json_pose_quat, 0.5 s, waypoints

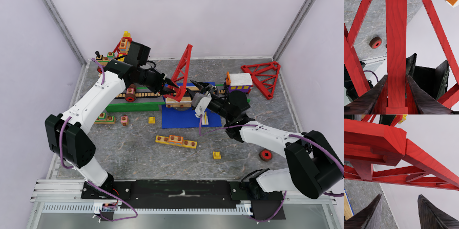R 348 -43 258, 53 84 12, 48 -41 77, 33. L 342 20 252, 29 -66 -70, 58 -46 67, 16. Camera -110 4 850, 49 3 -87, 1 -100 -3
{"right": {"position": [0.348, -0.043, 0.258], "rotation": [0.042, -0.388, -0.539, -0.746], "gripper": 0.033}, "left": {"position": [0.342, 0.020, 0.252], "rotation": [0.389, 0.853, 0.346, 0.011], "gripper": 0.016}}

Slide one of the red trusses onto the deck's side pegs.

{"right": {"position": [0.348, -0.042, 0.258], "rotation": [0.043, -0.390, -0.541, -0.744], "gripper": 0.034}, "left": {"position": [0.341, 0.011, 0.290], "rotation": [0.446, 0.842, 0.302, 0.032], "gripper": 0.001}}
